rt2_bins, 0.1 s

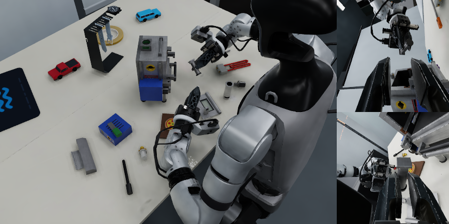R 274 -92 120, 2 99 -14, 57 -13 -81, 13. L 217 -12 116, 38 -91 17, 35 -2 -94, 26. Camera -78 437 711, 40 -46 -79, -75 -66 0

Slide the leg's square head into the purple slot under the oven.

0 132 125 124 123 118 123 255 129 133 127 125 139 134 169
